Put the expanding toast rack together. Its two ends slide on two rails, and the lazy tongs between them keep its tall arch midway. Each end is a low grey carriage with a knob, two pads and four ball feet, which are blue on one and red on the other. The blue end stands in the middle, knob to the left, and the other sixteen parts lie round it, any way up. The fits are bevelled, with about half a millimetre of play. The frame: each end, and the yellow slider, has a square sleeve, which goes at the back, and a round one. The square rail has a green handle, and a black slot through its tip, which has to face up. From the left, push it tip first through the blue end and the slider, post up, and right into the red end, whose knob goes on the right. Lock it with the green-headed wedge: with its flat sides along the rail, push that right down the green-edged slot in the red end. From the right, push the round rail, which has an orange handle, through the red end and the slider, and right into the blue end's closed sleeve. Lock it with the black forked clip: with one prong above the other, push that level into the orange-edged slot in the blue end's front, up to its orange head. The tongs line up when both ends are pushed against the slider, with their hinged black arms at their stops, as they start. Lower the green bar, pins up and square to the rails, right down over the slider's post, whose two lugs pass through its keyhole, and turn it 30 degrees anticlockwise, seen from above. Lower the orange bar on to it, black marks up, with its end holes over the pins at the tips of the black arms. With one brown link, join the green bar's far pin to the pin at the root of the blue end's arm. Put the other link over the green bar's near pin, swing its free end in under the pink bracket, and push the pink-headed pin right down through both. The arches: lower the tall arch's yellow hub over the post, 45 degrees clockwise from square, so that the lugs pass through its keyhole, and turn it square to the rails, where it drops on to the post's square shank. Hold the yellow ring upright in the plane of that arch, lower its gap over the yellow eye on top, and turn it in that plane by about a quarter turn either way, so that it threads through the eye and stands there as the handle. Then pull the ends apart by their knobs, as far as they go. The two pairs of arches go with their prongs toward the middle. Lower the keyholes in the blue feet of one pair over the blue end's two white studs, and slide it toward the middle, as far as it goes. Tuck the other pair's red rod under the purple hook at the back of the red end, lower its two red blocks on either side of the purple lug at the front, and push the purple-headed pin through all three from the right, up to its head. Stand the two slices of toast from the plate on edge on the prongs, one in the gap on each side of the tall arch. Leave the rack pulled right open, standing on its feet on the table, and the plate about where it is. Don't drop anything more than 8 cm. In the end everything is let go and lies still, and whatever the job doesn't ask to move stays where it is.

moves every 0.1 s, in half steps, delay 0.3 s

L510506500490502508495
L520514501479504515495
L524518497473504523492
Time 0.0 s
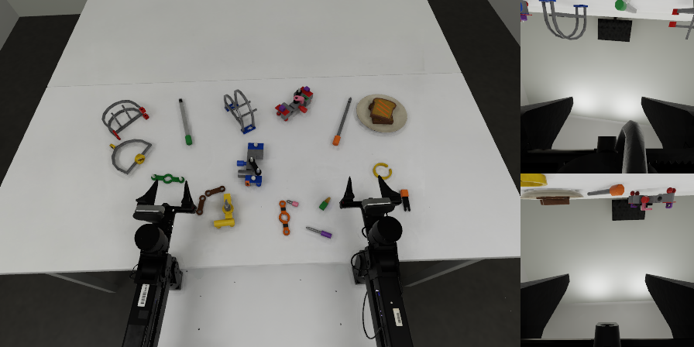C561 R575698356494493600400497494088 L432692351508490599401505509087

L524522495471504529494
L522522491472506533491
L521522489472506535493
L517520487474508535492
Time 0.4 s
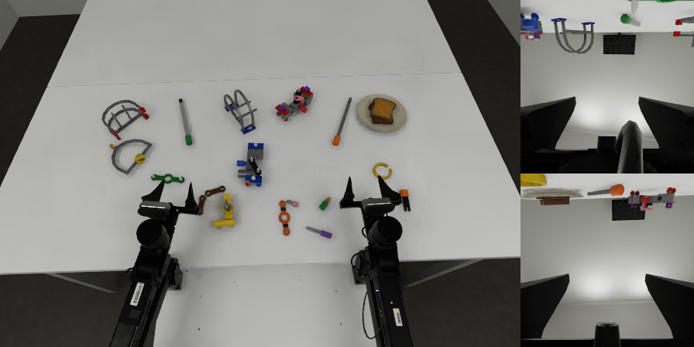C561 R575698356494493600400497494088 L437695351513508599401494514077

L515518485478508535494
L515516483480510537492
L513512483480510539495
L509508482484510539493
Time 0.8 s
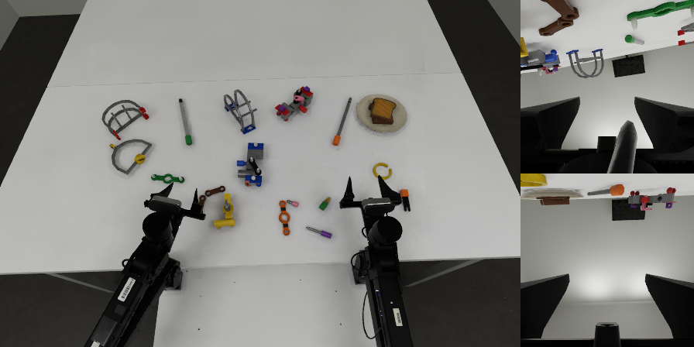C561 R575698356494493600400497494088 L441697348516524596405478521068

L507506482486510537495
L505504482486512539493
L503500482488512539495
L503498482490514540493
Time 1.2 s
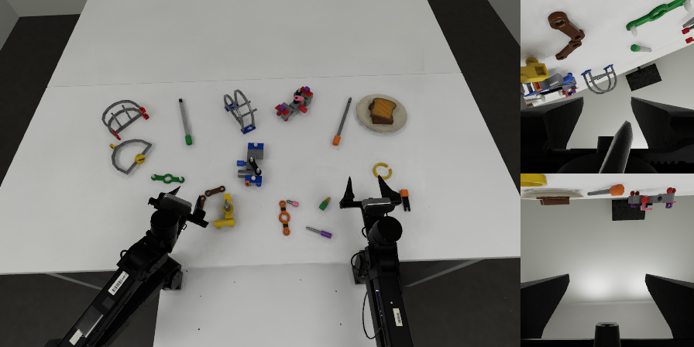C561 R575698356494493600400497494088 L444699344515540590416457534058

L501498482492514540495
L501494482494514540493
L499492484494514540495
L497490486496514540493
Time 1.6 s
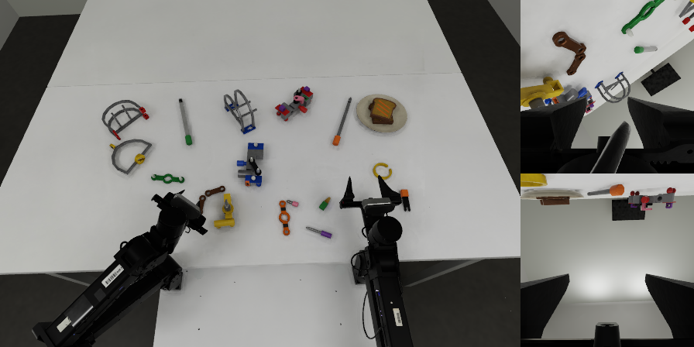C561 R575698356494493600400497494088 L445699341514549586431442544051

L497488486496516540495
L497484486498516540494
L499482486500516538500
L497482488502516538494
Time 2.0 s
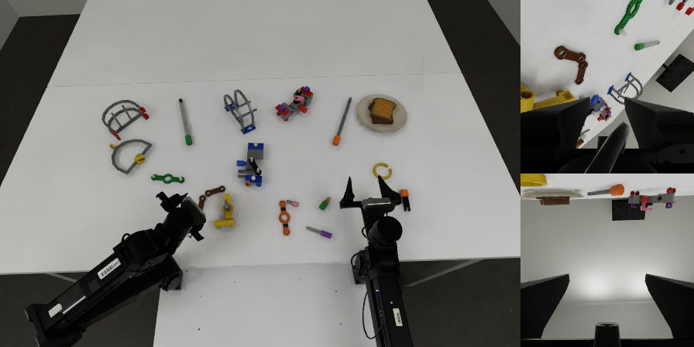C561 R575698356494493600400497494088 L446697338509555583456428553041

L496480490502516540495
L496476492502518540494
L498476492504518538495
L500476492504518538494
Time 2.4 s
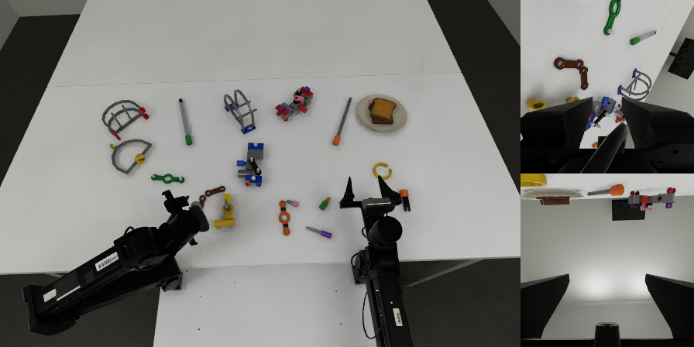C561 R575698356494493600400497494088 L446694335506557582478420556035

L502478494506516540500
L506482498504516540500
L508484500504514540500
L516492501502514540500
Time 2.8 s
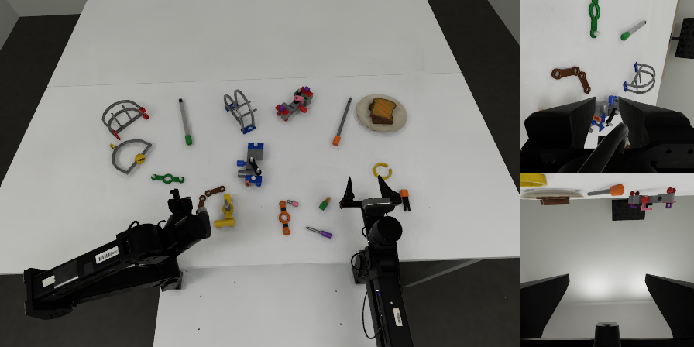C561 R575698356494493600400497494088 L447689334502556583505417556028

L518498503500512542500
L522506503498510542500
L526510505498508542500
L526514503498508542500
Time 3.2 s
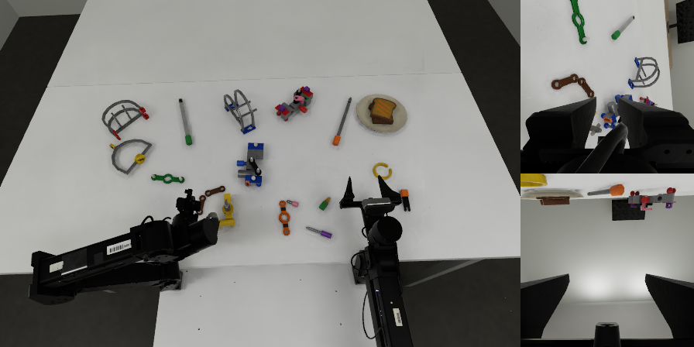C561 R575698356494493600400497494088 L451688334494556583535423554027

L526514503500508542500
L526514503500510542500
L528514503500510542500
L528516501500510542500
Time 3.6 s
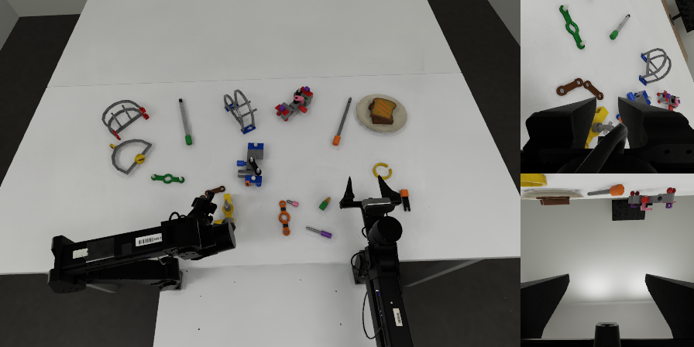C561 R575698356494493600400497494088 L456692334485555582554435553027

L526516501500510542500
L524516501500510542500
L526516499500512544500
L526520499500512544500
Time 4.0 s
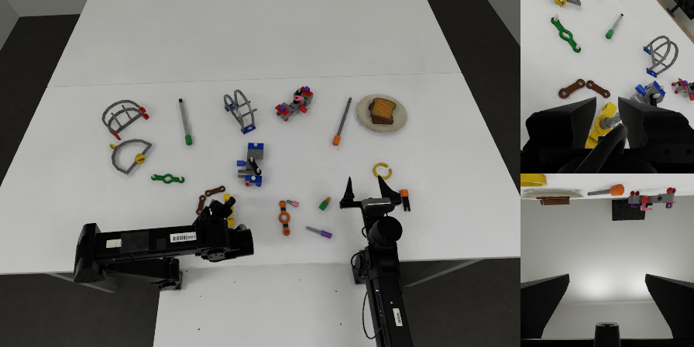C561 R575698356494493600400497494088 L462696335476551583572452550027

L524520499500512544500
L514510499501508530500
L512506499501508526500
L512506499503508528500
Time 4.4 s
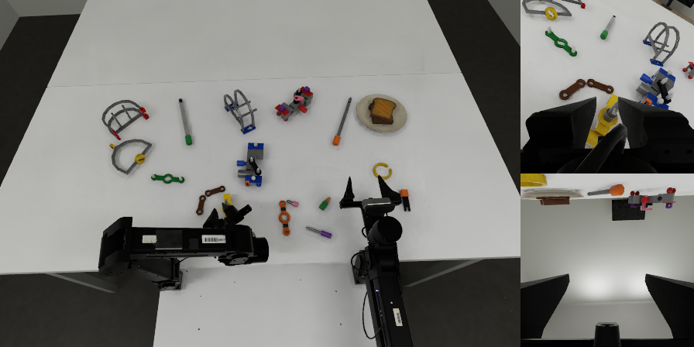C561 R575698356494493600400497494088 L468701334469545584585474545027

L512510499503508530500
L508506500501506522500
L506504500501506520500
L506504498501506522500
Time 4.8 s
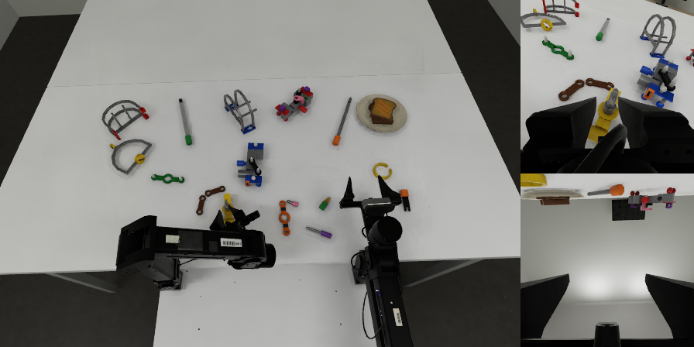C561 R575698356494493600400497494088 L471704334467540585589485542027

L506506498501506522500
L506504498501506522500
L506502498501506520500
L502498500501504514500
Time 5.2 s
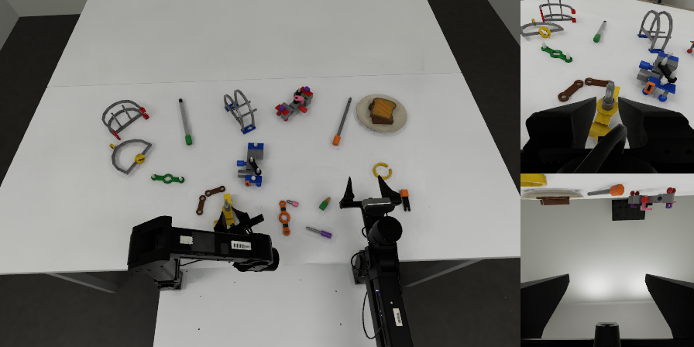C561 R575698356494493600400497494088 L472706334466538586591493540027

L498494500502502510500
L496494500502502510500
L496496500502502510500
L496496502500502510500
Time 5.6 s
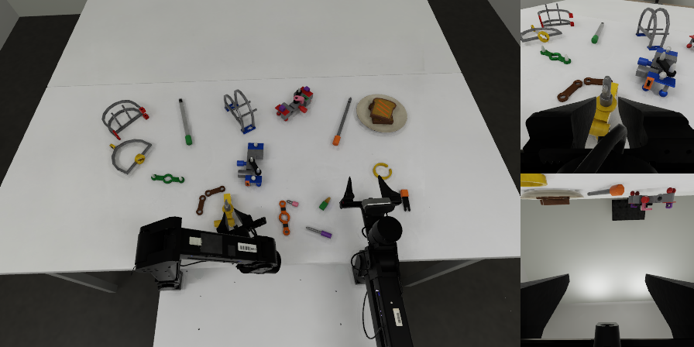C561 R575698356494493600400497494088 L473706334465536586592496539027

L498496502500502506500
hold
hold
hold
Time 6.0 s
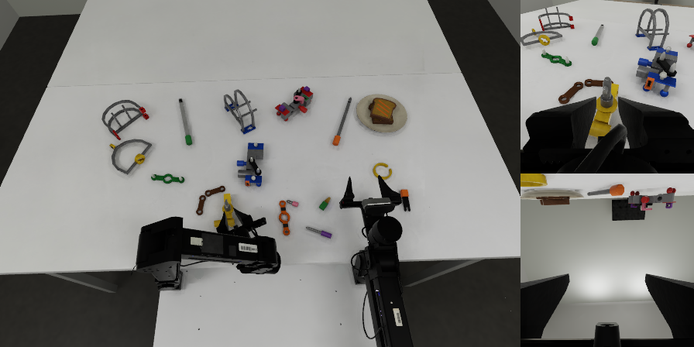C561 R575698356494493600400497494088 L473706334465535587592498538027

hold
hold
L495504512
L491510524
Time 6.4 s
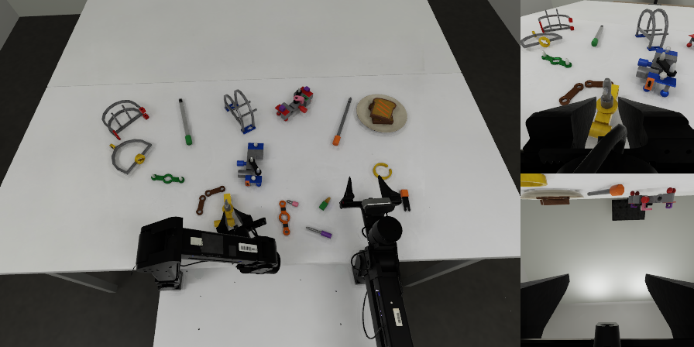C561 R575698356494493600400497494088 L473706334465535587593499538027

L493510526
L497510522
L497508518
L497508518
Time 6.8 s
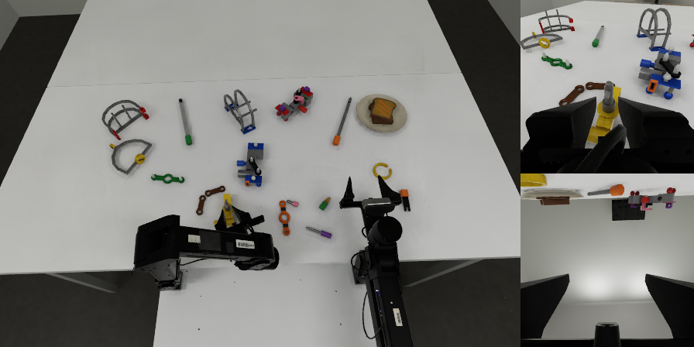C561 R575698356494493600400497494088 L471707338464535587592500538027

L502504510
L504502504
L504502500502502498473
L504500500502500498473
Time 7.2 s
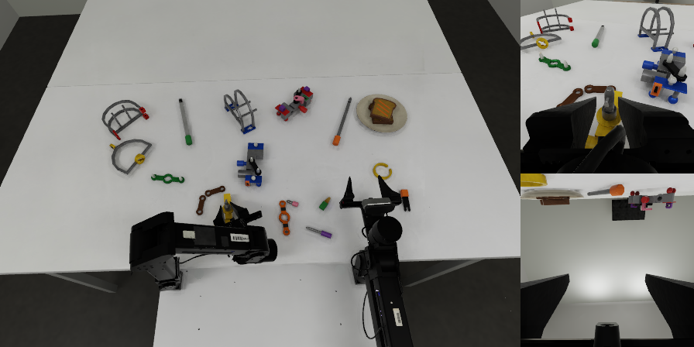C561 R575698356494493600400497494088 L470708340464535587592500538027

L504500500500500498487
L504500500500500498489
L502502500500500498489
L502502500500500498489
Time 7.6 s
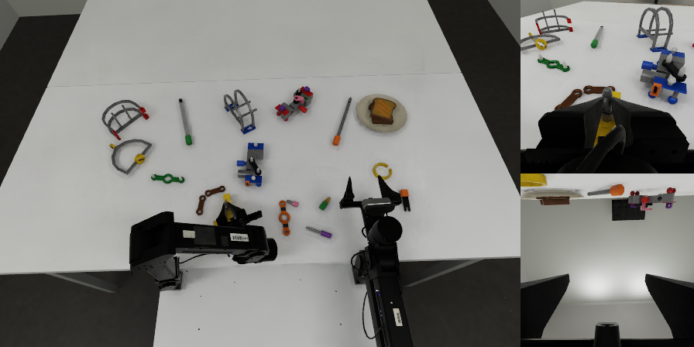C561 R575698356494493600400497494088 L470708340465534587593501538012

L502482500
L502462500
L498446500
L496444500
L496464500
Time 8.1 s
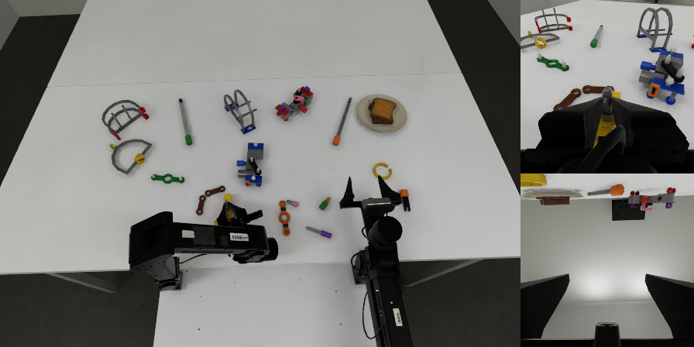C561 R575698356494493600400497494088 L471704340465535587593498538012

L496486500
L496496502
L498496502
L498496502
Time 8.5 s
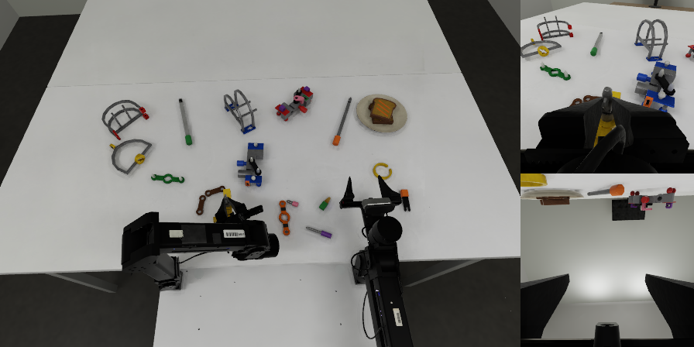C561 R575698356494493600400497494088 L471699340465535587593498538012

L498496502
L498496500
hold
hold
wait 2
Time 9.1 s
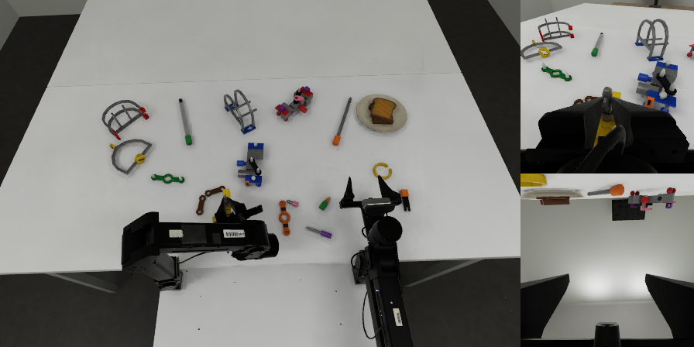C561 R575698356494493600400497494088 L470699340465535587593500538012

L525492513498502498490
L551484524496504498490
L565482531496508498490
L563482531496508500490
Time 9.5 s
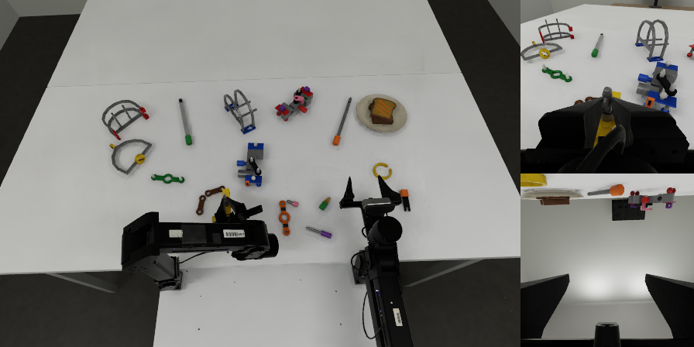C561 R575698356494493600400497494088 L472698341465535587593500537012

L562482535496508502490
L562482539498508502490
L564488541500508500490
L564494543500510500490
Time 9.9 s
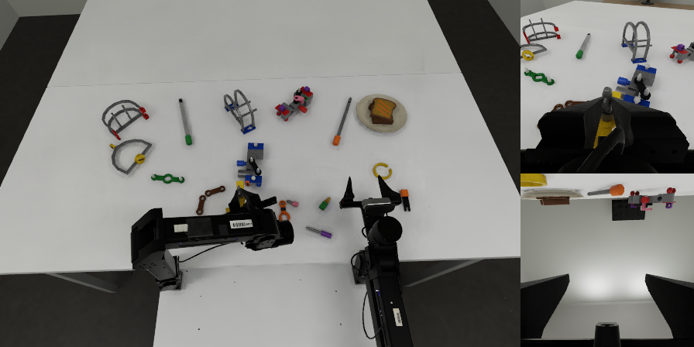C561 R575698356494493600400497494088 L484694347469538587594499534012

L564502545500510500490
L566506545502508500490
L564516547502508500490
L562520547502508500490
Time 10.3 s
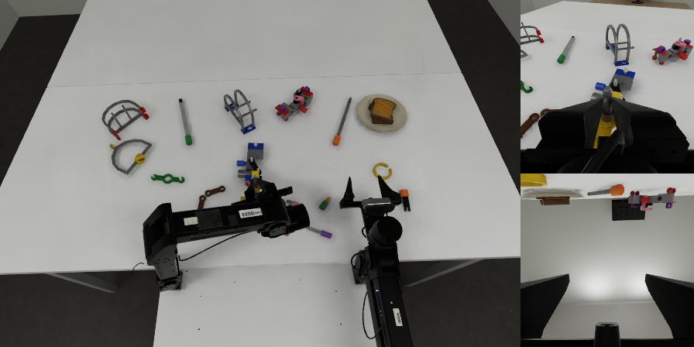C561 R575698356494493600400497494088 L496692356474538589596499528012

L558520553504508498490
L553522559506508498490
L534514538504504498490
L524512537
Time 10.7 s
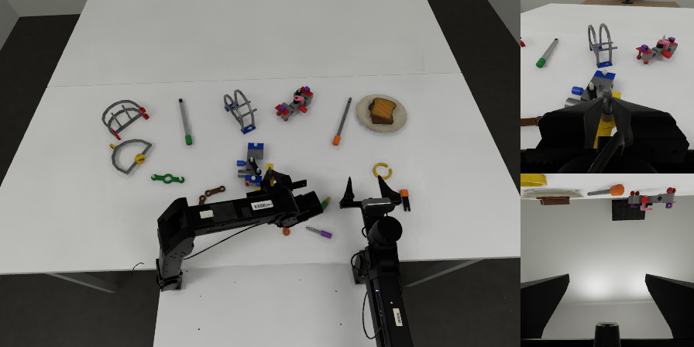C561 R575698356494493600400497494088 L506696364478536590597501524012

L520514541502504496490
L518518545502504496490
L515512529
L513512523
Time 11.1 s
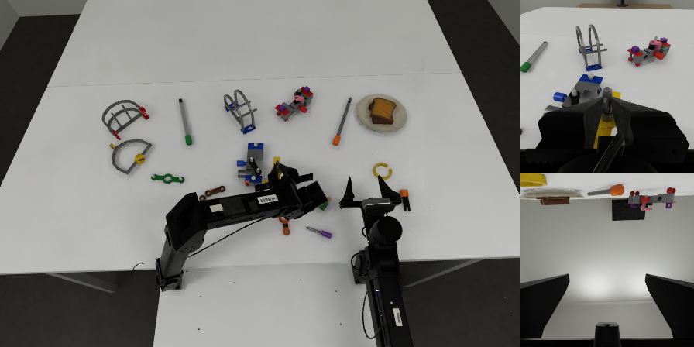C561 R575698356494493600400497494088 L509698371479535591597501522012

L511512523
L507514524
L505512522
L507510520
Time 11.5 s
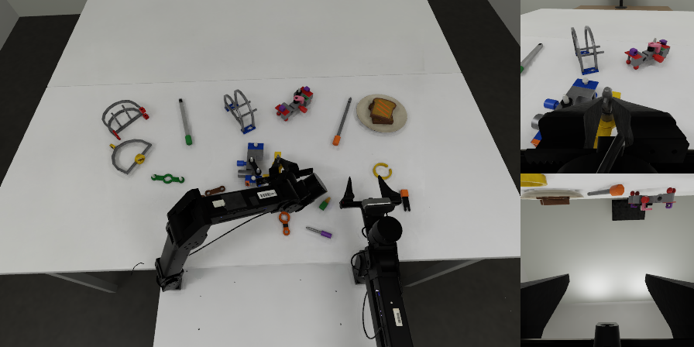C561 R575698356494493600400497494088 L510700375479534592598502522012

L509510518
L507510518
L507510518
L509508512
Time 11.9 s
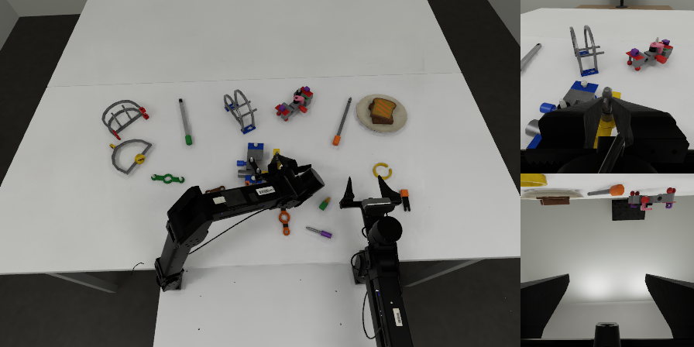C561 R575698356494493600400497494088 L509701379479534591597502522012

L510508506
L510506504
L510506504
L510506504
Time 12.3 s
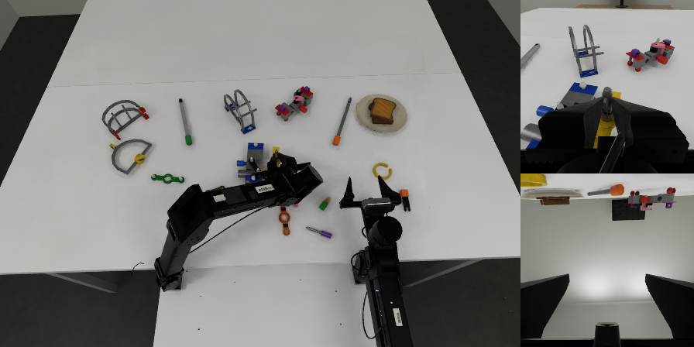C561 R575698356494493600400497494088 L509701381478535591597502522012

L510506504
L508504504
L504502502
hold
hold
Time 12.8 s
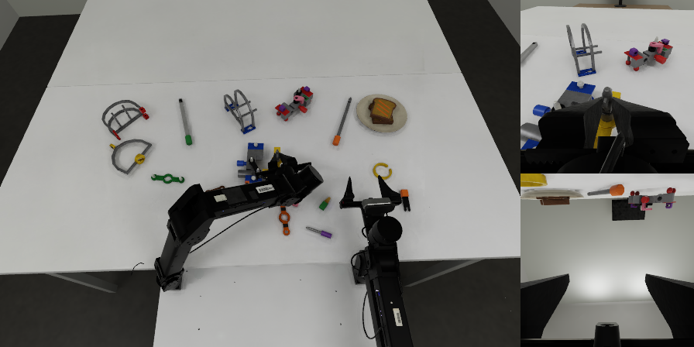C561 R575698356494493600400497494088 L510702381480535591598500522012

hold
hold
L498514502
L496528504
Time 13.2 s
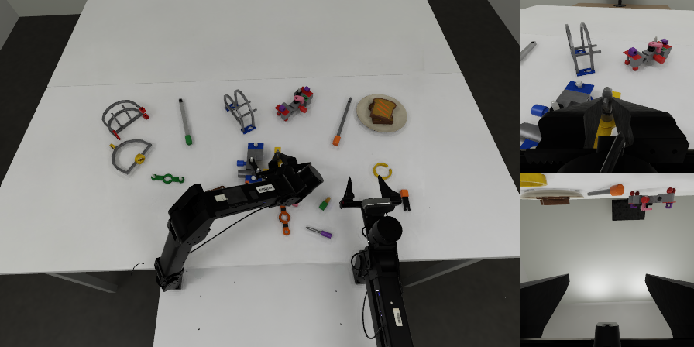C561 R575698356494493600400497494088 L510702381480535592598500521012

L488530503
L482522501
L476508501
L476496503
L480494503
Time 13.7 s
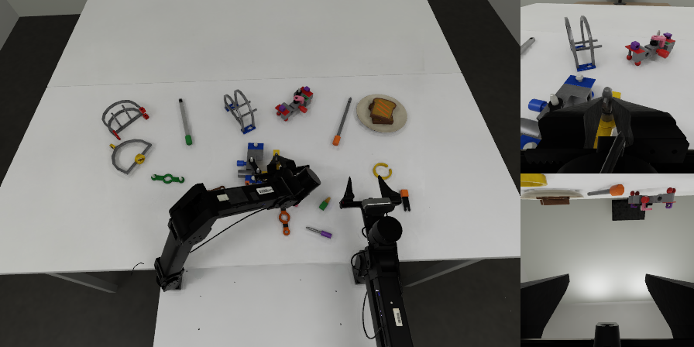C561 R575698356494493600400497494088 L507708381480535591598501521012

L482496501
L484496499
L486496499
L486496501
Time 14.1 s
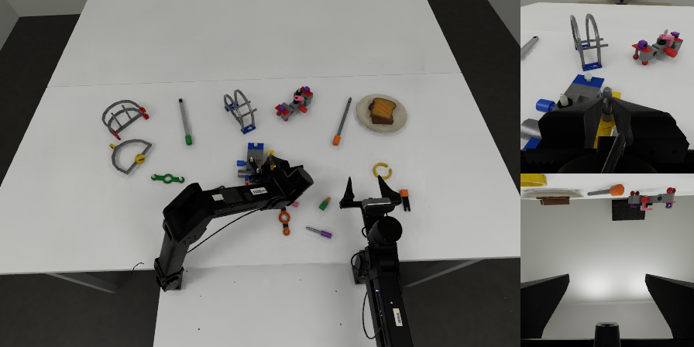C561 R575698356494493600400497494088 L503708382480535591598501522012

L490496502
L496500500
L498502500
hold
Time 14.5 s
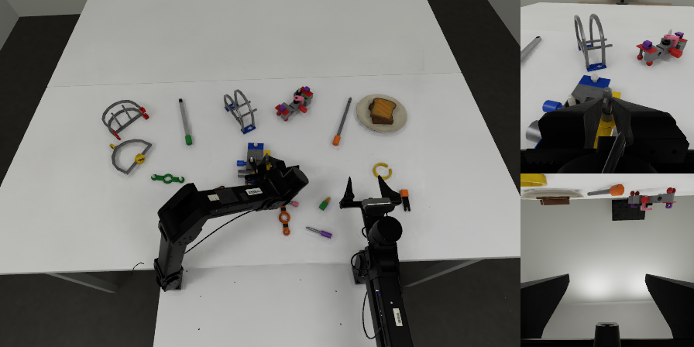C561 R575698356494493600400497494088 L501708382480535591598500522012

hold
hold
hold
hold
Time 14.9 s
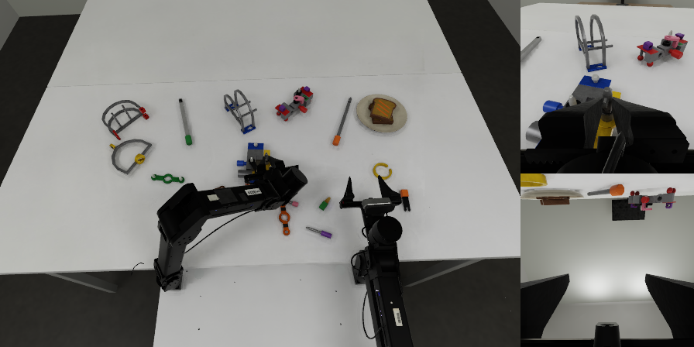C561 R575698356494493600400497494088 L501708382480535592598500522012

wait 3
L498502498500502500514
L498502498500502500510
L502500500500500500507
hold
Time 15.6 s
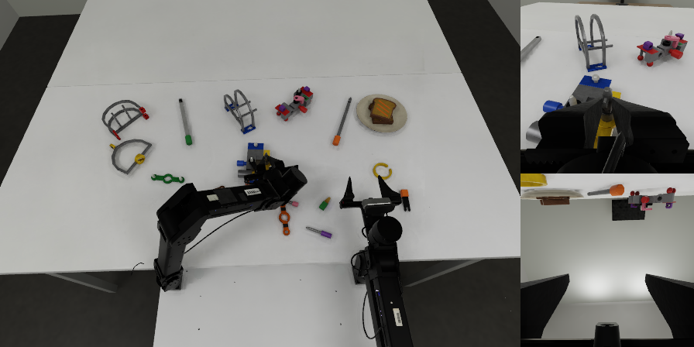C561 R575698356494493600400497494088 L500708382480535592598500521017

hold
L500504500
L503500488
L505496480
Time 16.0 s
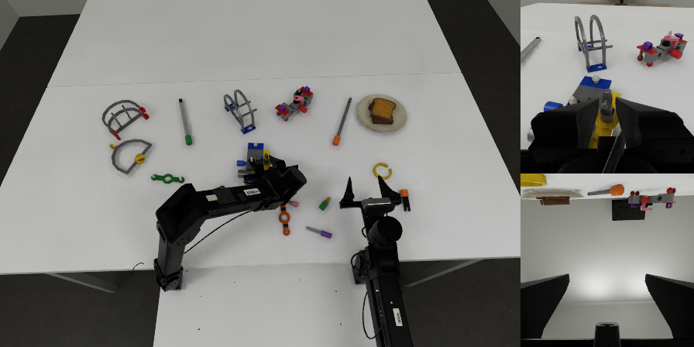C561 R575698356494493600400497494088 L500708382480535592598500521021

L505492476
L501488486
L498488490
L499488488
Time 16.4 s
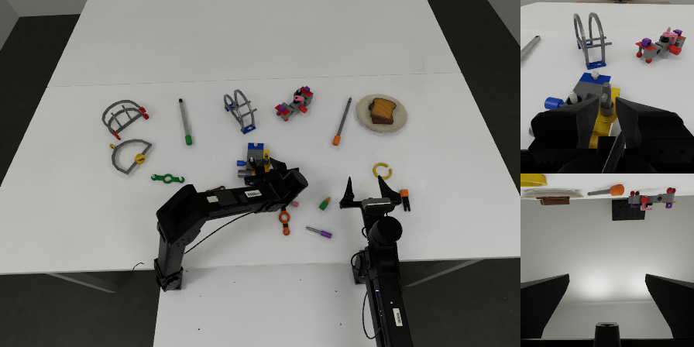C561 R575698356494493600400497494088 L501708379481536591598501520021

L501488484
L503488484
L503486486
L500488490
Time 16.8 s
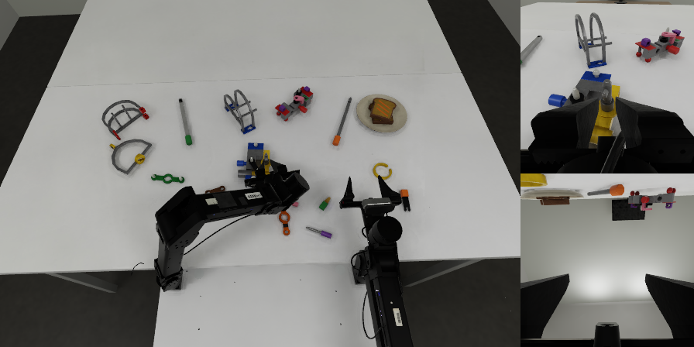C561 R575698356494493600400497494088 L502707377481536591598501520021

L498490496
L498492500
L498492500
L498492500
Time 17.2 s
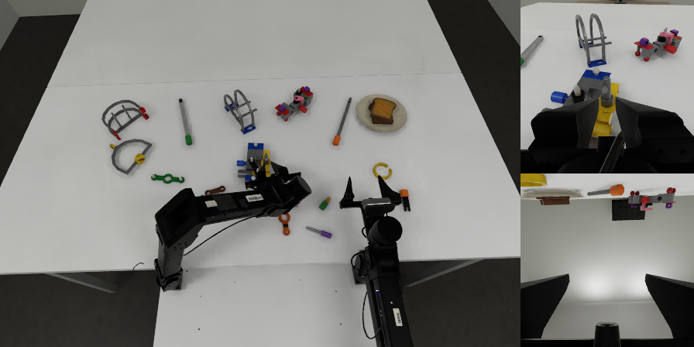C561 R575698356494493600400497494088 L502707375481536591598501520021

L498492500
L500494500
hold
hold
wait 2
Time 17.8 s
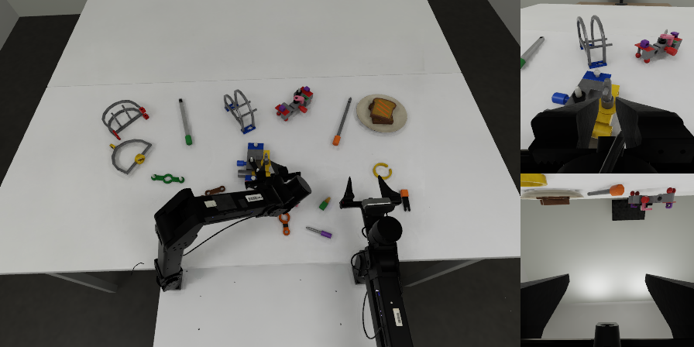C561 R575698356494493600400497494088 L502706375480535592598501521021

R490476510492494496494 L490480510498496490500
R479452517486486489495 L477460523497490480500
R473438529485482487492 L469448529495488472500
R470446537483482487494 L465450526493486470500
R472458547483482487491 L461454522491486470500
R471462553485482487494 L459456518491486470500
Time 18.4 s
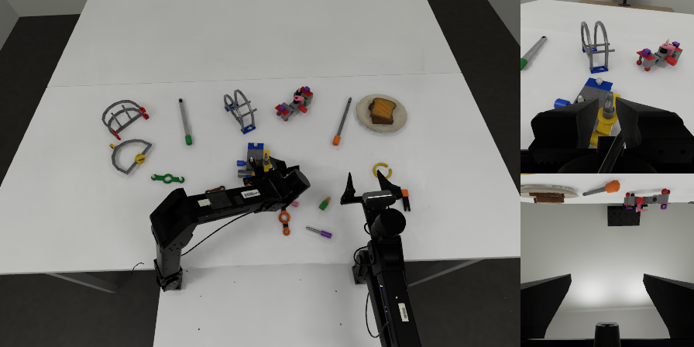C561 R571689361486503599401501486079 L497697379479538590595488528021

R471468557485482489492 L453460516492484468500
R473472559486484491494 L449464514492482466500
R473480563486484491493 L447474511494482464500
R473486565488484491495 L447484509494482462500
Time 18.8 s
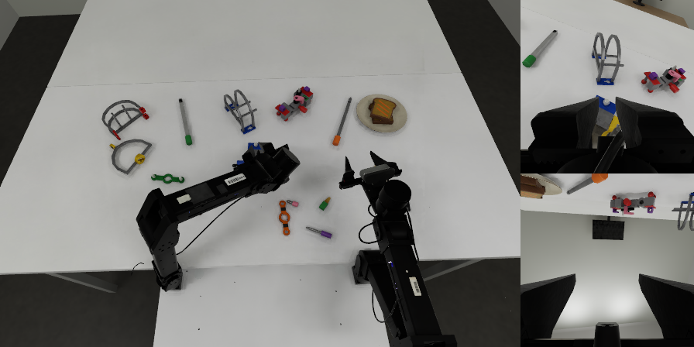C561 R567682371477515596403506475069 L488687383477546586587470539021

R475494567488484491493 L451496510494480462500
R475498569488484493495 L452504508494480462500
R473504569488484493494 L454508506494480462500
R473508567490484494500 L454510504496478460500
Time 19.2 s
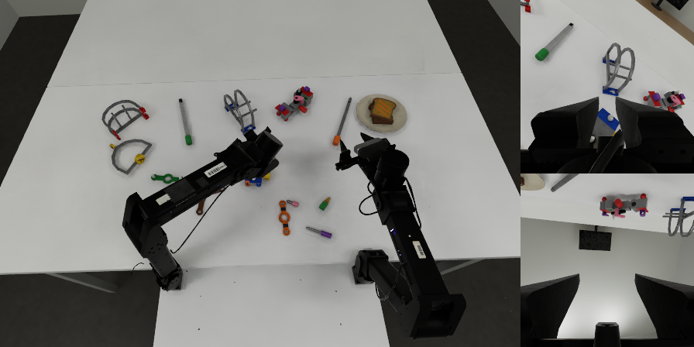C561 R562679385468525591407508465060 L478683385477553582572453551021

R475514565490484496494 L456510502496478460500
R475520565490486496495 L458510500496478462500
R475526565490486496494 L460508498496478462500
R475528565490486496500 L460510496496478462500
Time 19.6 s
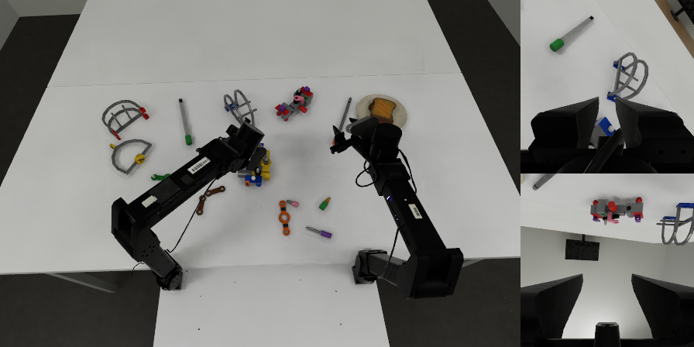C561 R558681397461532587410508457054 L469684386478559578554441560021

R475532563490486496495 L460508496496476462500
R475536561492486498500 L462508494498476462500
R475544557492486498495 L462508492498476462500
R475546557492486498500 L464508490498476460500
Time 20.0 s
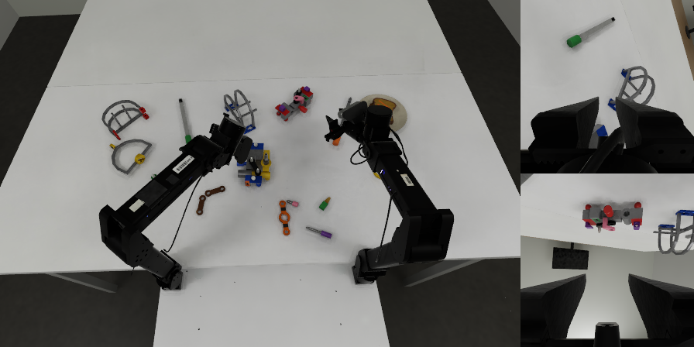C561 R553687411454539580415507448047 L458684386480566573526432568021

R475548555492486498494 L467506488498476460500
R475550553492486498500 L469506488498476462500
R476556549492488498495 L471506487498476462500
R476560547492488498500 L471506487498474462500
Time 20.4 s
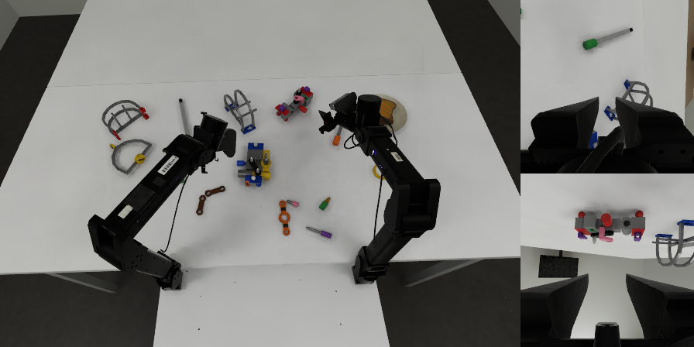C561 R550694421449543575419505442041 L451685384483570570502430571021

R476562543492488500495 L473506485498474462500
R478564541492488500500 L473506485500474462500
R478566539492486500495 L475504483500474462500
R478570535492486500500 L477502483500474464500
